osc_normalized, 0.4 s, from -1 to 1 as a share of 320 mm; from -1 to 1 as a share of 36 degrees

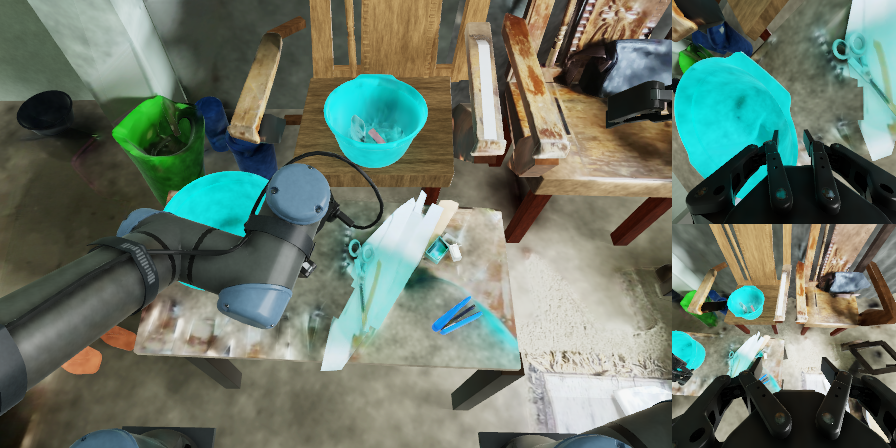R 379 -360 443, 50 2 -87, 1 -100 -1, 87. L 354 128 118, 18 25 -95, -56 -77 -31, 40. Camera 2 -11 847, 50 3 -86, 2 -100 -3

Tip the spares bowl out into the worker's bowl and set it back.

[0.000, 0.000, 0.000, 0.000, 0.000, 0.000, -1.00, -0.022, -0.033, 0.142, 0.003, 0.009, 0.000, 0.10]
